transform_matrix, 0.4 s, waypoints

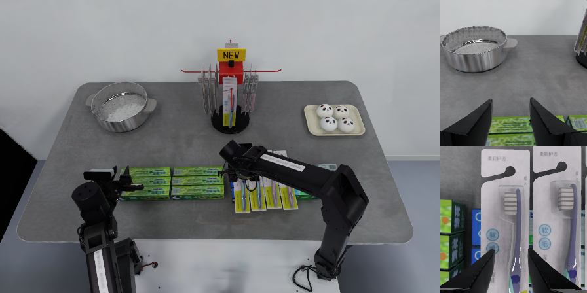R 291 -49 75, 35 2 -94, 5 -100 0, 30. L 236 329 208, 94 0 -35, 1 -100 0, 33. Camera -153 3 918, 56 3 -83, 2 -100 -2
right matrix: 0.935 0.049 0.350 0.291 0.044 -0.999 0.021 -0.049 0.351 -0.004 -0.937 0.075; gripper: 0.030
left matrix: 0.346 0.005 0.938 0.236 0.005 -1.000 0.004 0.329 0.938 0.003 -0.346 0.208; gripper: 0.033

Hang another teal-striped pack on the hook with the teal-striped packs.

right matrix: 0.938 0.060 0.342 0.295 0.055 -0.998 0.023 -0.049 0.343 -0.003 -0.939 0.065
left matrix: 0.348 0.012 0.937 0.236 0.009 -1.000 0.010 0.328 0.938 0.005 -0.348 0.208; gripper: 0.034
